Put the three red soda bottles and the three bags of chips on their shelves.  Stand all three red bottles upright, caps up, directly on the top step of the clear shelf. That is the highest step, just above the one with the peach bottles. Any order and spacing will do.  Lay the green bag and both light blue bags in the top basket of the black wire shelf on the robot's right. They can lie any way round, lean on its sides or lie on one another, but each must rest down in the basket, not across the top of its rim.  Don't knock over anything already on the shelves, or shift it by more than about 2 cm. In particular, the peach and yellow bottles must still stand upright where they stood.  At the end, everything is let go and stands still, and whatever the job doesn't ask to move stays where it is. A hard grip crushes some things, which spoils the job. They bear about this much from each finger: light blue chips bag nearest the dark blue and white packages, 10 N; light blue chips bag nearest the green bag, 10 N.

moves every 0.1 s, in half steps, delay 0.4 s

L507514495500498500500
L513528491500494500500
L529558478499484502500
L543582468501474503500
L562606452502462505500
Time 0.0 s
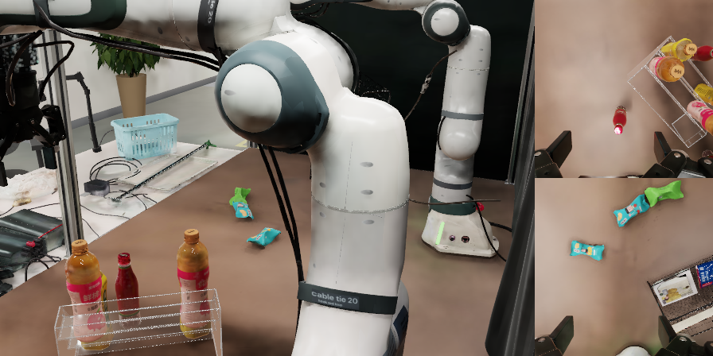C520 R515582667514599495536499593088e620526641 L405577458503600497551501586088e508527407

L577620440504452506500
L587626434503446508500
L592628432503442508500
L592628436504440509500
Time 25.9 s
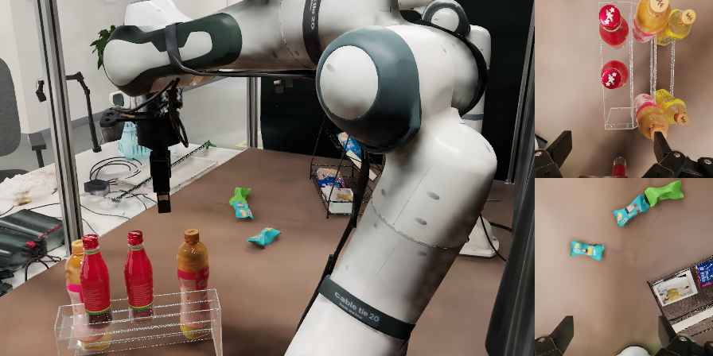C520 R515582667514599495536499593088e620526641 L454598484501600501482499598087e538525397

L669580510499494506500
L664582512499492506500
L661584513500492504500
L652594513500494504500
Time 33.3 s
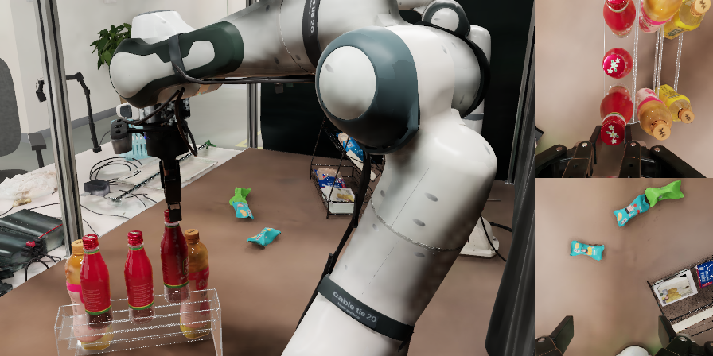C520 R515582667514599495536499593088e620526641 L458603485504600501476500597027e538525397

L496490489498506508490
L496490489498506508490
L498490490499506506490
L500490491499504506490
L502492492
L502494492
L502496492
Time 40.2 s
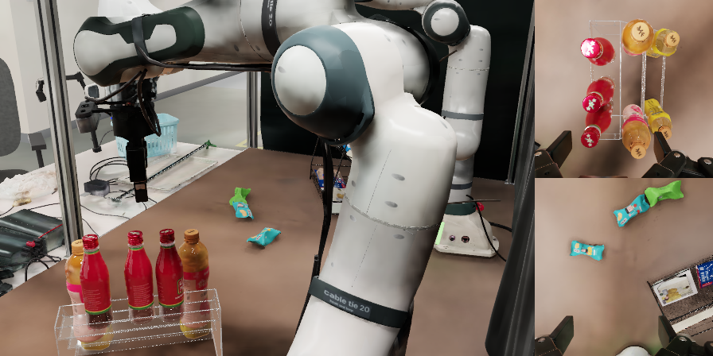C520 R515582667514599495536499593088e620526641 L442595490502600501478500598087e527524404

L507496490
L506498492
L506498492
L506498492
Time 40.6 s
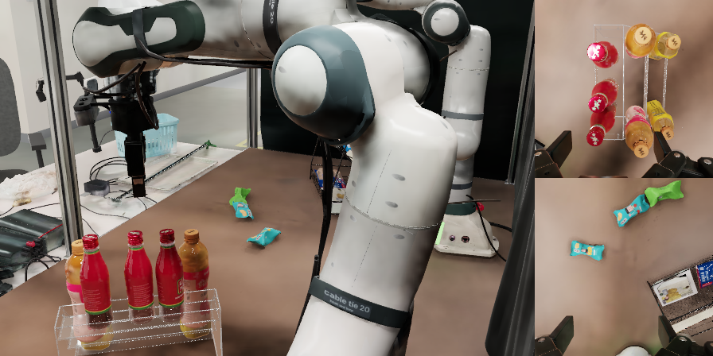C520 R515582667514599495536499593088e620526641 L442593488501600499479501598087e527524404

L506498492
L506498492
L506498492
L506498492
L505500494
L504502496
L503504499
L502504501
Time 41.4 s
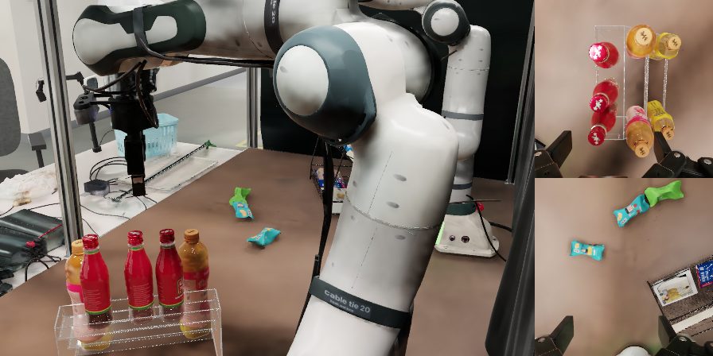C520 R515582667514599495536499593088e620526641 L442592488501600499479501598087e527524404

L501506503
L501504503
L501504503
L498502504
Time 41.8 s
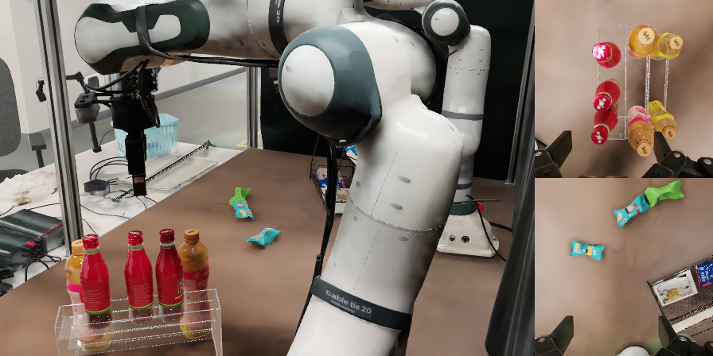C520 R515582667514599495536499593088e620526641 L443592487500600499479501598087e528524403

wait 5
R493512505502504501474
R488524512504506500474
R471554528509516500475
R459582542514526498490
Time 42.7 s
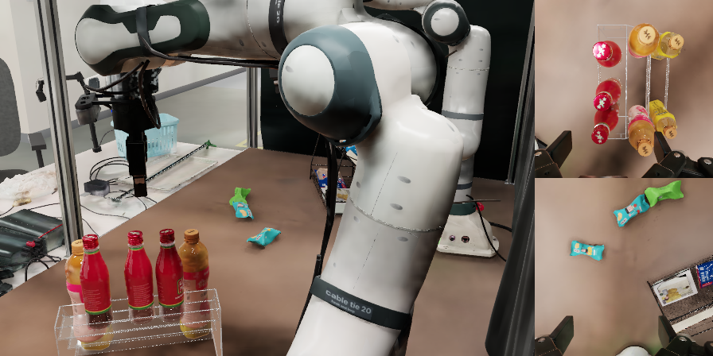C520 R515582667514599495536499593088e620526641 L443592487500600499479501598087e528524403

R447608558522538500500
R439624568528546498500
R438628572531554500500
R438626570534558503500
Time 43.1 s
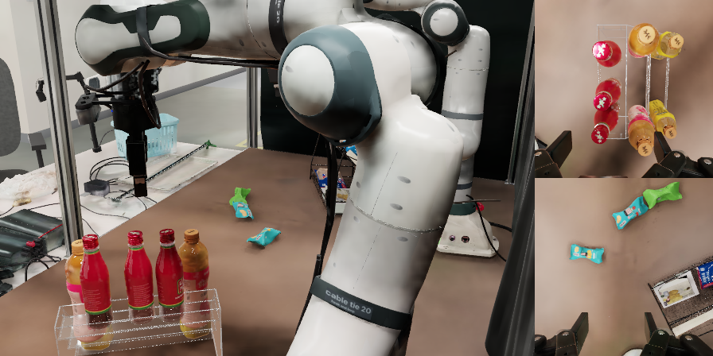C520 R513585668513599496540498592062e619527642 L443592487500600499479501598087e528524403

R439620568535562506500
R441614565536562509500
R443610561537562512500
R443608561538562512500
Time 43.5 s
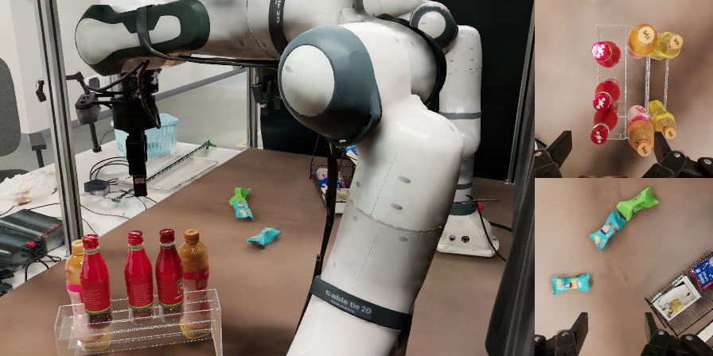C520 R505599675513599504557490582062e613529643 L443592487500600499479501598087e528524403

R442608563539562515500
R440610562539562517500
R437610565538560519500
R435610568539560521500
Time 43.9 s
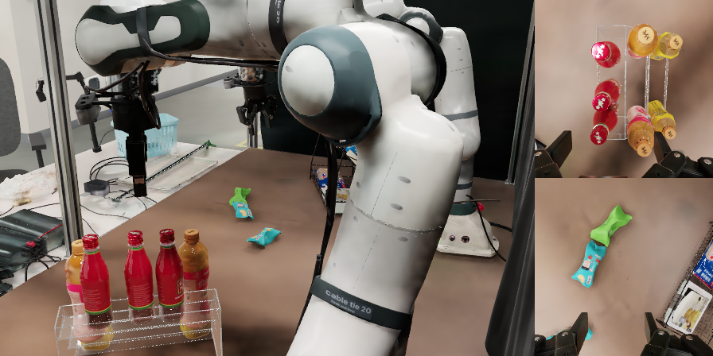C520 R495619686512598518583480552062e602533646 L443592487500600499479501598087e528524403

R430612573538556523500
R427614575535554524500
R428618578533546523500
R429620581531542522500
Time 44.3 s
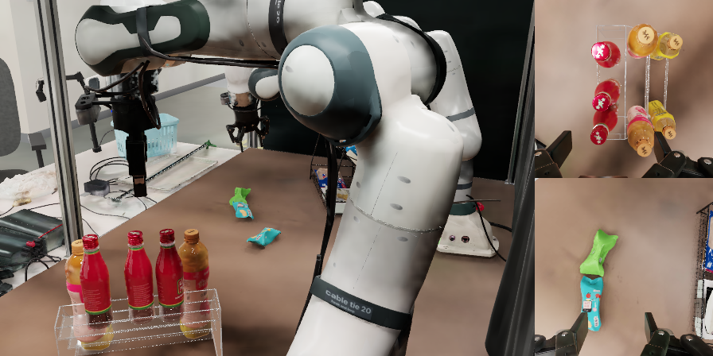C520 R487636694512594531596482519062e592540647 L443592487500600499479501598087e528524403

R439614577524528514500
R448606573518518509500
R461586565513508504500
R471570559510504503500
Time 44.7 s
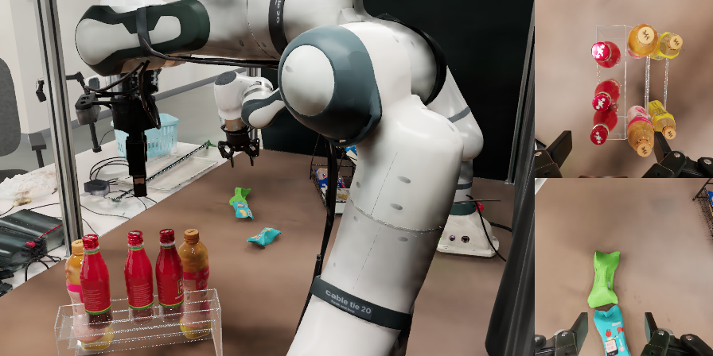C520 R479654703511590542599493489062e581550647 L443592487500600499479501598087e528524403

R481550547508500502500
R488534538505500503500
R490516529
R492506521
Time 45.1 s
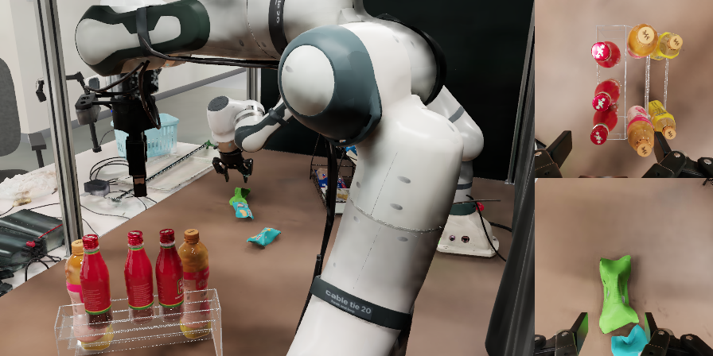C520 R474669711512588546598498479062e572561649 L443592487500600499479501598087e528524403

R492500516
R491498513
R492500512
R494500513
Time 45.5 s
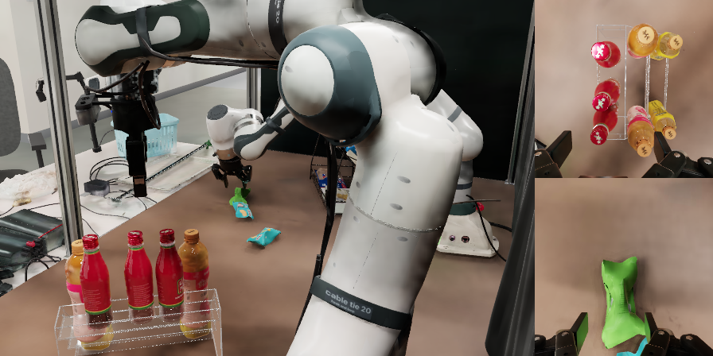C520 R473676715512588547598498478062e569566651 L443592487500600499479501598087e528524403

R494502513
R494502513
R494502513
R494502513
R494502513
R494502513
R495502511
R496502507
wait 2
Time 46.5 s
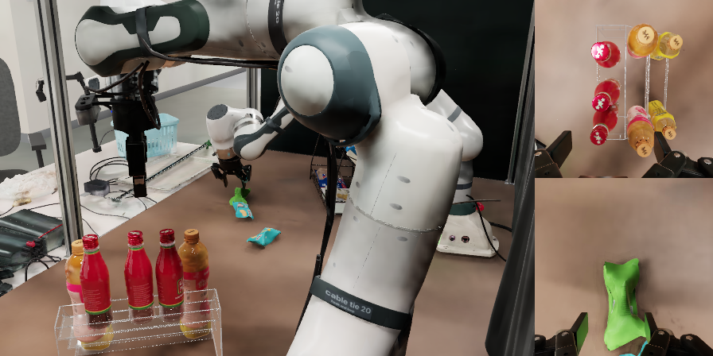C520 R473676716511587547598499478062e569567651 L443593487500600499479501598087e528524403

hold
hold
hold
hold
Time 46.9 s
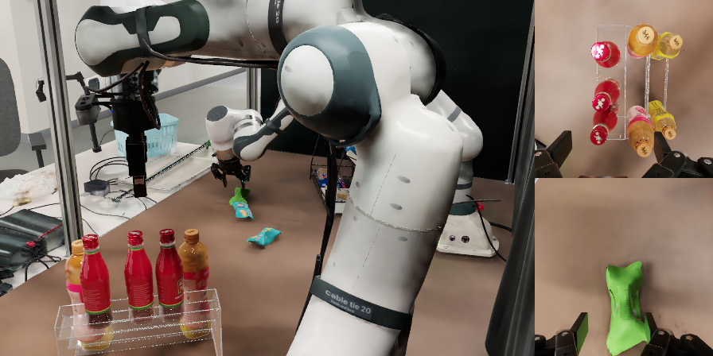C520 R472677717511587549598500478062e568568651 L443593487500600499479501598087e528524403

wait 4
R505510503
R510520507
R518540513
R527558518
R527564522
R524564523
R518552522
R513542520
R508530515
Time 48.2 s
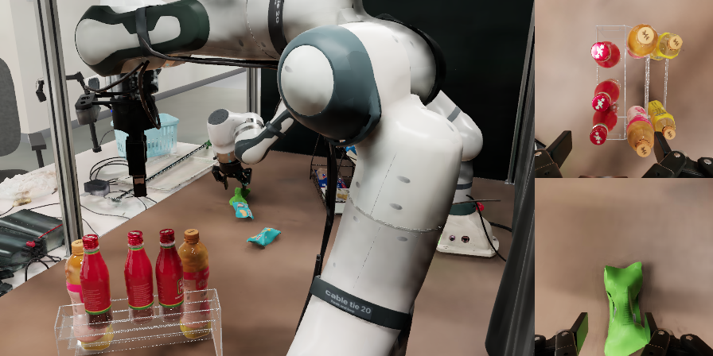C520 R473680719511587549598500478062e568569652 L443592487500600499479501598087e528524403

R504520511
R502512505
R500506504
R499504502
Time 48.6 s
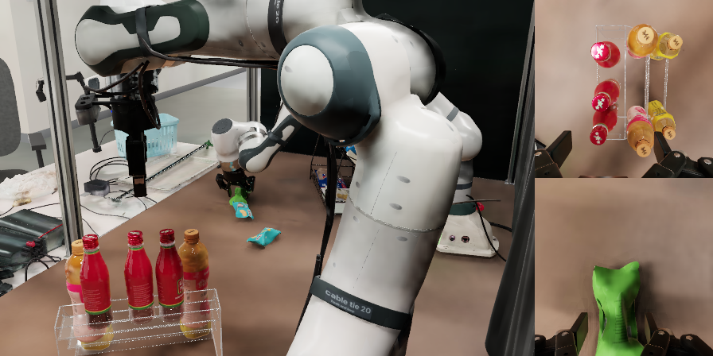C520 R476689723511587548598500478062e566573654 L443592487500600499479501598087e528524403

hold
hold
hold
hold
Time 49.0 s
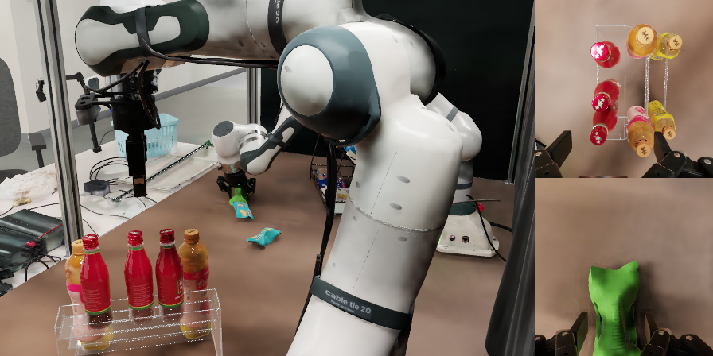C520 R476691723511587548598500478062e566573654 L443592487500600499479501598087e528524403

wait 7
R500498500500500500460
R500500500500500500460
R500500500500500500460
R500500500500500500474
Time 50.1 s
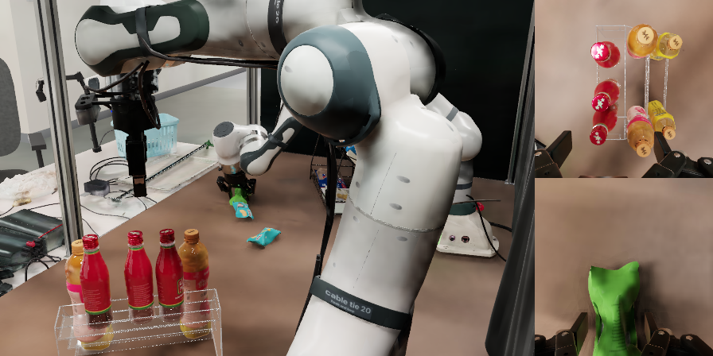C520 R476691724511587548598500478062e566574654 L443592487500600499479501598087e528524403

R500500500500500500480
R500500500500500500480
R500484500500500500480
R500470500
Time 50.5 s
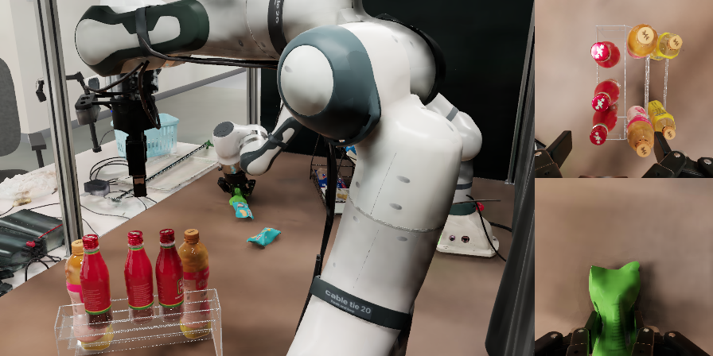C520 R476691724511587549598500478040e566574654 L443592487500600499479501598087e528524403

R504438506
R510408512
R530370524496498496490
R550344534493496492490
R579328535486494488490
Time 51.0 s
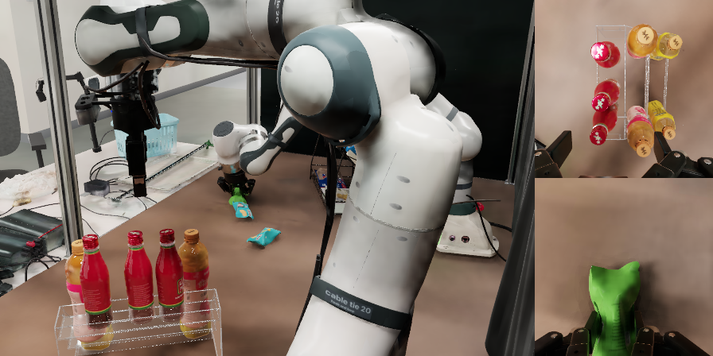C520 R476691724511587549598500478040e566574654 L443592487500600499479501598087e528524403

R603326531478492487490
R626334516471490486490
R636344496465490485490
R640354478462488486490
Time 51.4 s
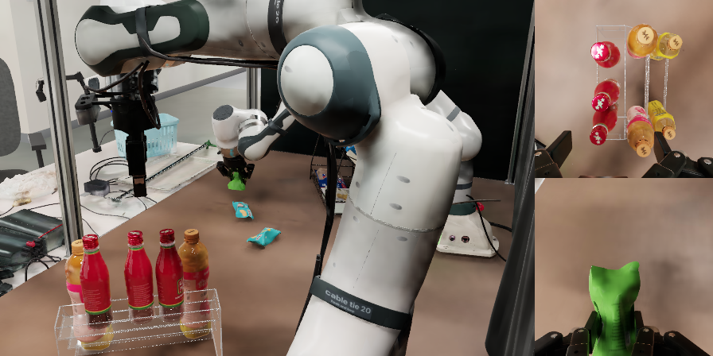C520 R475677729510586550597502478040e569568655 L443592487500600499479501598087e528524403

R639358467460488487490
R634360464460486487490
R631358465459486488490
R623358467459484488490
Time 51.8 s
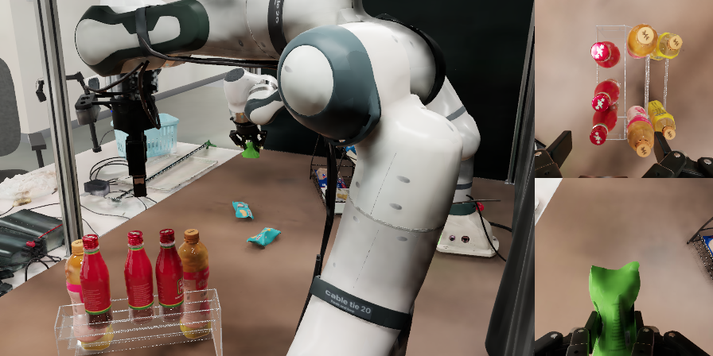C520 R490648740515588545598494480040e581552657 L443592487500600499479501598087e528524403

R618358469458484490490
R615358475460484491490
R610356481459484493490
R612360491461484494490
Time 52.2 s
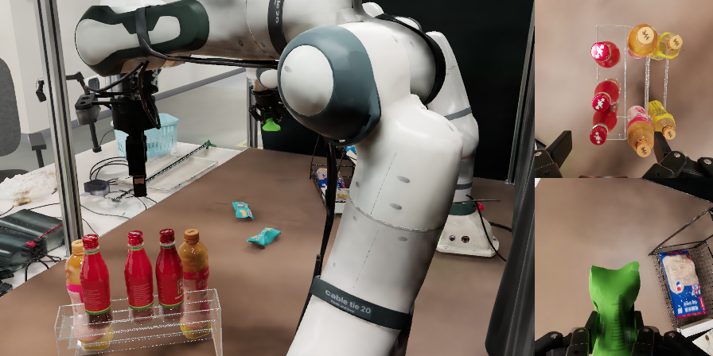C520 R506629742520591535598485484040e594541657 L443592487500600499479501598087e528524403

R614366496462484497490
R621378504463484497490
R626386507465484498490
R632400512469486500490
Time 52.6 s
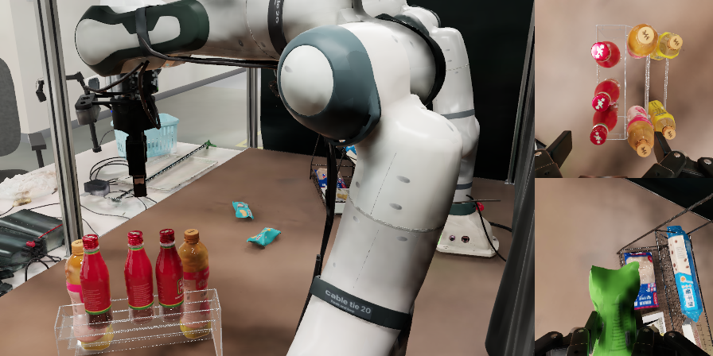C520 R525607742525594523597477490040e605534656 L443592487500600499479501598087e528524403

R633410515471486504490
R620438515477488506490
R607460513483488507490
R581500511485490508490
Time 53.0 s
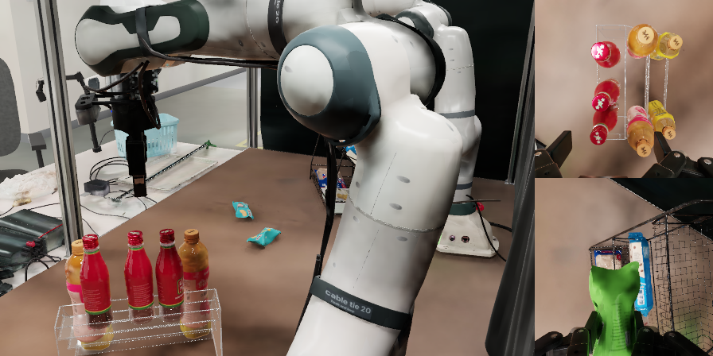C520 R548585748530595510595470498040e612532658 L443592487500600499479501598087e528524403

R564532510487490507490
R544558506487490507490
R529572505489488508490
R520560496489488508490
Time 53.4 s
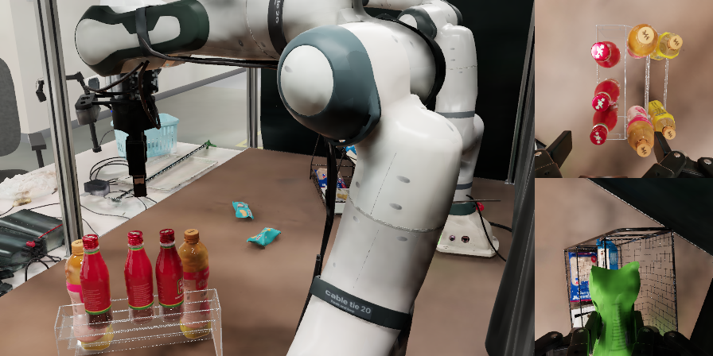C520 R568575755531595506595469500040e617531659 L443592487500600499479501598087e528524403

R517544488489488508490
R510522480491488509490
R503510477491488509490
R497502474493488510490
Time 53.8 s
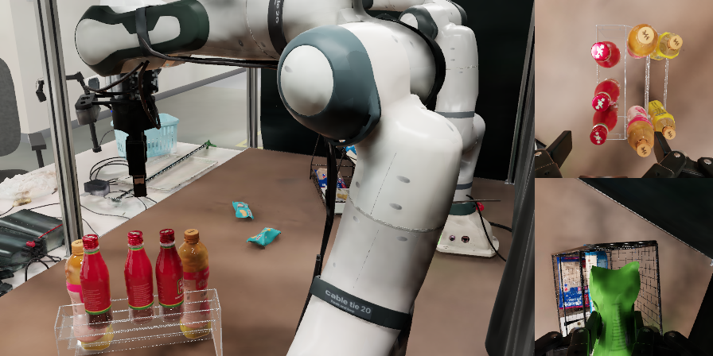C520 R576581761531595504595469500040e619530660 L443592487500600499479501598087e528524403

R496500471493490510490
R496502471493490510490
R496502471492490507490
R495504473492490507490
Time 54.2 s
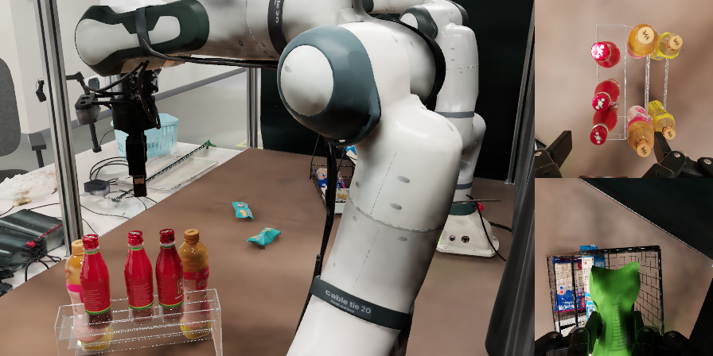C520 R578585763532595503595468501040e620530660 L443592487500600499479501598087e528524403

R495504473492490507490
R495504473492490507490
R495504473492490507490
R495502473492490507490
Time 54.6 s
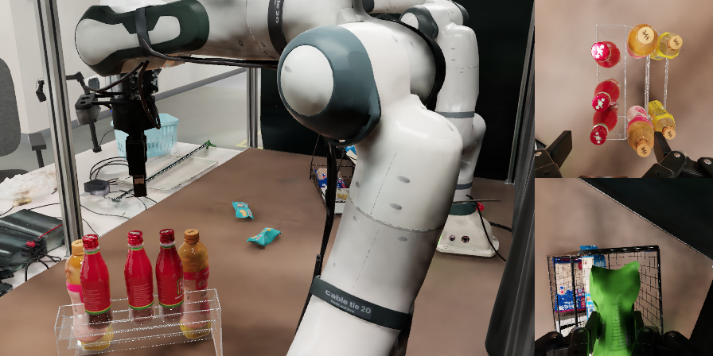C520 R578585763531595504595469501040e620530660 L443592487500600499479501598087e528524403

R495502473492490507490
R495502475494492508490
R495502475494492508490
R494502477494492508490
R491502478494492508490
R491502478494492508490
R490502479494492508490
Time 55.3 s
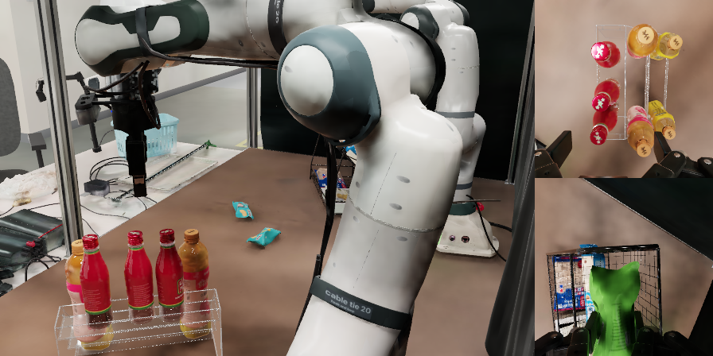C520 R579585762531595503595469502040e620530659 L443592487500600499479501598087e528524403

R490504479494492508490
R490504479494494508490
R490504479494494508490
R490502479494494508490
R490502479494494508490
R490502479494494508490
R490502479494494508490
R490502479494494508490
R492502480495494506490
R495502484497496505490
R496502489
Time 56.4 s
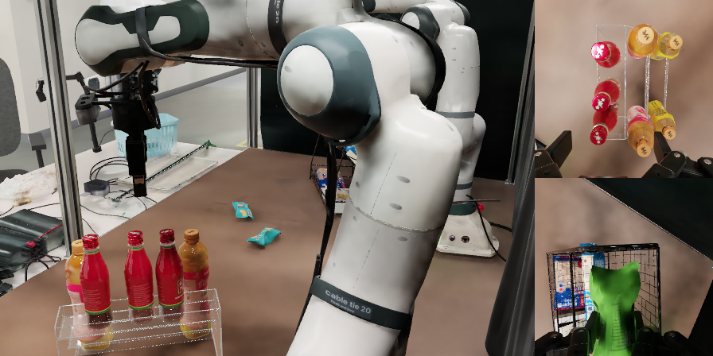C520 R579585762531595503595469503040e621529659 L443592487500600499479501598087e528524403

R496502494
R497502496
R496502498
R495502497
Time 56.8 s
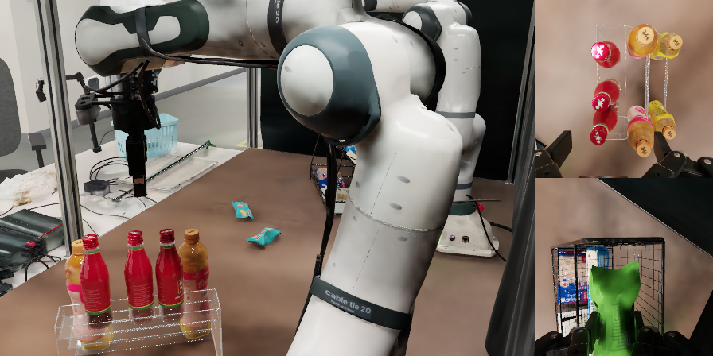C520 R578585760529596502596471505040e622529658 L443592487500600499479501598087e528524403

R495502497
R496502498
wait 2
R499510506
R501520512
R506538519
R511552523
R514558521
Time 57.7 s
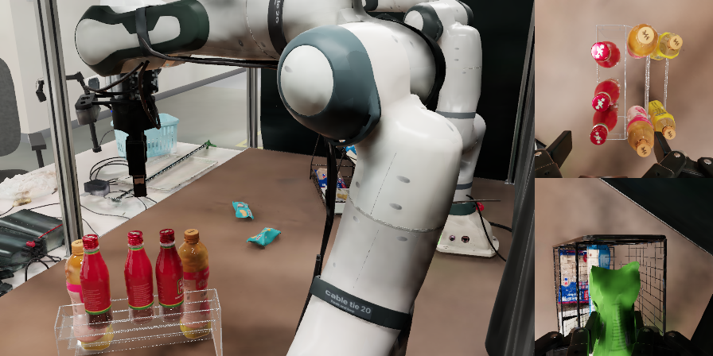C520 R578585759528596502596472506040e623529658 L443592487500600499479501598087e528524403

R517556515
R514546512
R513534509
R510518507
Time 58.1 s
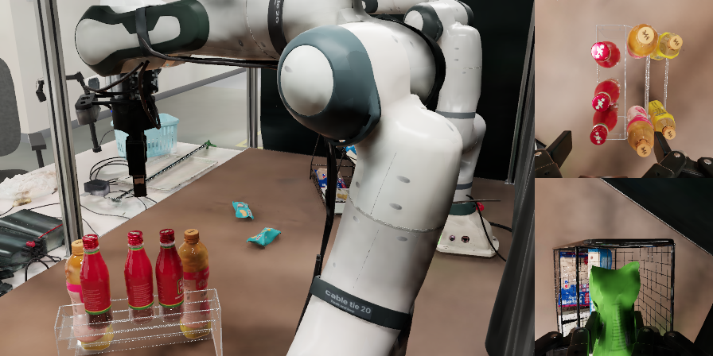C520 R578590761527596502596473506040e623529658 L443592487500600499479501598087e528524403

R508508506
R508500506
R508498506
R508498506
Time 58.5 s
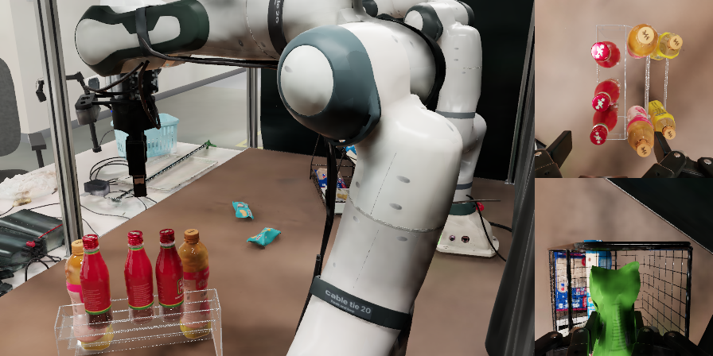C520 R579597762527596502596473506040e623529658 L443592487500600499479501598087e528524403

R506498505
R506498505
R506498505
R506498505
R506498505
R506498505
R504498504
R503498504
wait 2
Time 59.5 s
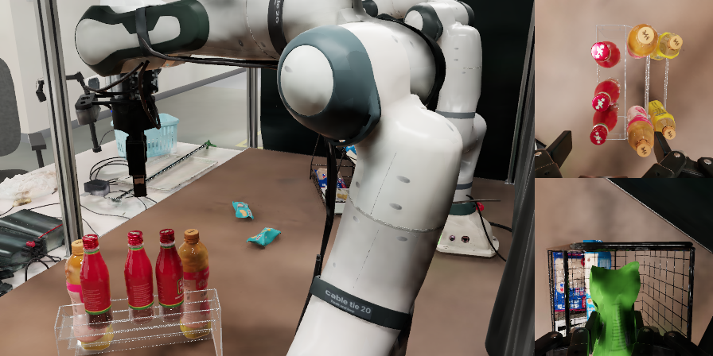C520 R580598762527596502596473506040e623529658 L443592487500600499479501598087e528524403

hold
R497498501500498500514
R497498501500498500508
R497496501500498500508
R497496501
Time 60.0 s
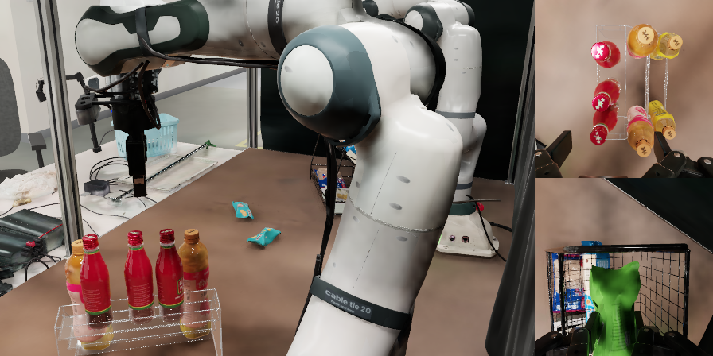C520 R581598763527596502596473506040e623529658 L443592487500600499479501598087e528524403

R494482499
R489468499
R478442496
R467422490
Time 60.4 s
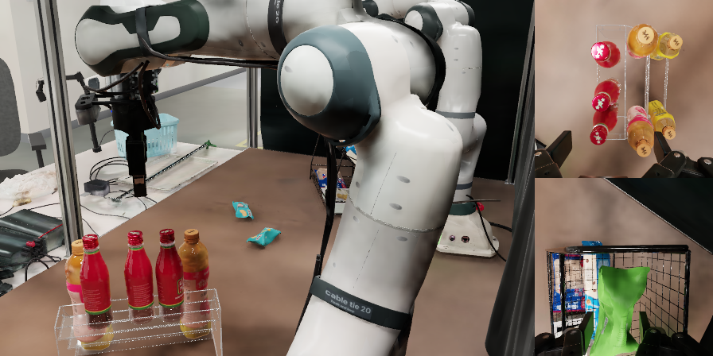C520 R581598763527596502596473506049e623529658 L443592487500600499479501598087e528524403

R445424475
R425434463
R395468441
R374494426496502498500
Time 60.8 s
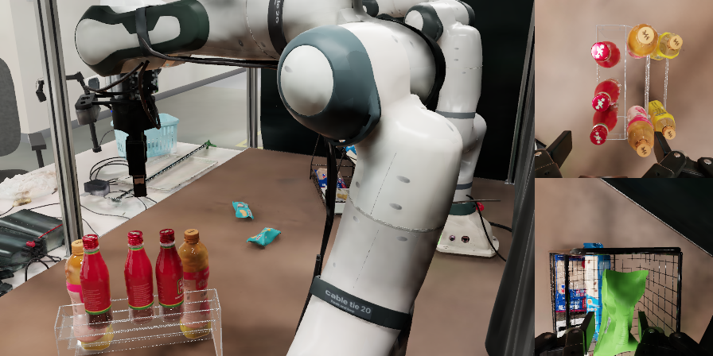C520 R580595763527596503596473507048e623529658 L443592487500600499479501598087e528524403

R359532415496504500500
R358558409497504501500
R366584411496504503500
R374604413497502505500
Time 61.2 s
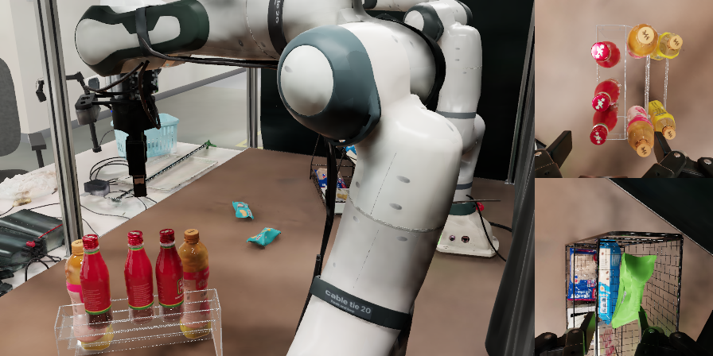C520 R572583758525597503596475509048e622529657 L443592487500600499479501598087e528524403

R383620413496502507500
R389626414497502510500
R392628413497502510500
R392626411496500512500
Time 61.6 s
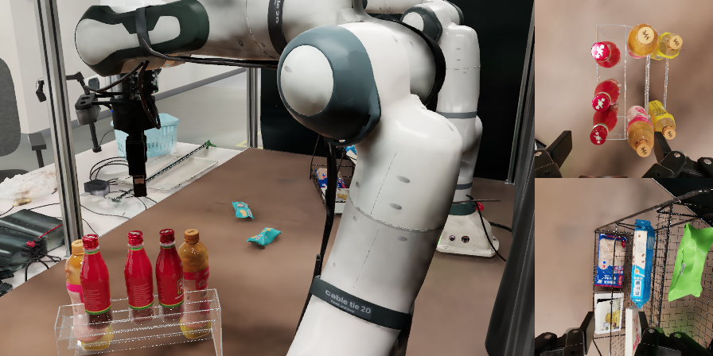C520 R551587744523597503597477512048e617529656 L443592487500600499479501598087e528524403

R392626411496500512500
R390624412496500512500
R388624411497500510500
R388624411497500510500
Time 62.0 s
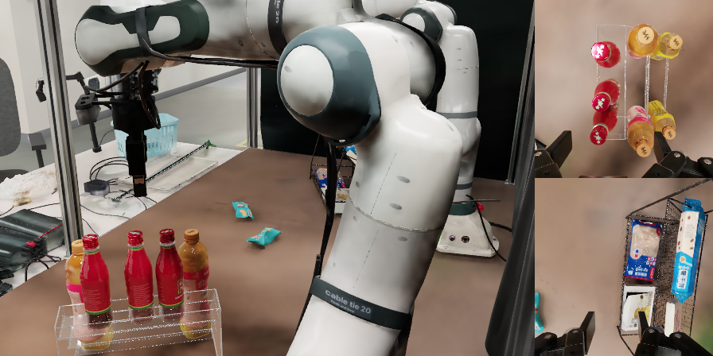C520 R533604731517599502597483515048e614530654 L443592487500600499479501598087e528524403

R385626412498500508500
R385628412498500508500
R388634415498502508500
R390638416498502508500
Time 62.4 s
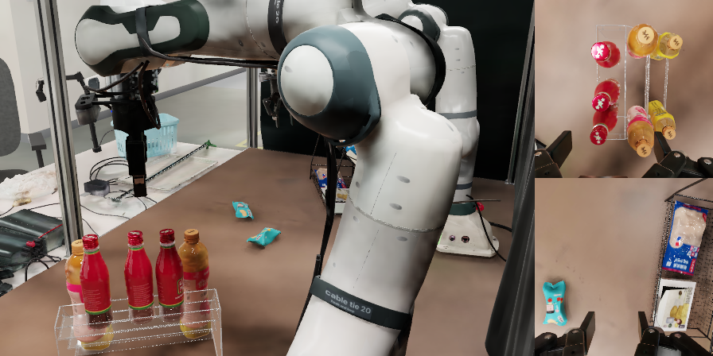C520 R515623716509600501598491520048e609532653 L443592487500600499479501598087e528524403

R398644422497502505500
R402646427497502505500
R418638441
R427628453498506499500
